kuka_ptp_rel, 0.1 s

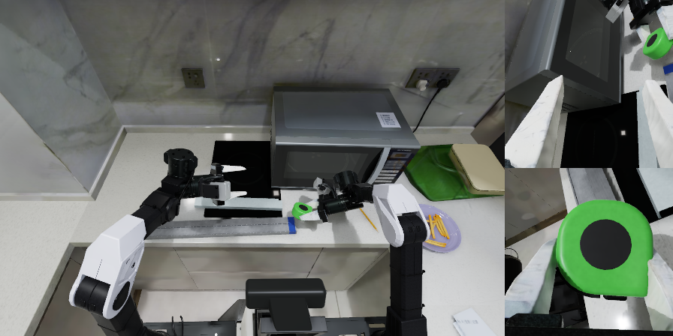R joints 7 133 -79 21 61 -41, 390 -127 98, 2 89 -46, 86 -25 -44, 66. L joints -17 103 -72 -8 -52 65, 359 85 318, 32 -90 -28, -69 -2 -72, 62. Camera -62 58 885, 64 -1 -77, -1 -100 0

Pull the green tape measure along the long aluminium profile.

R: PTP_REL {A1 -0.26, A2 0.38, A3 0.29, A4 -0.13, A5 0.85, A6 0.14}
R: GRIP(24.8)
L: PTP_REL {A1 -1.07, A2 5.02, A3 -3.33, A4 -0.47, A5 -2.18, A6 3.25}
L: GRIP(59.5)
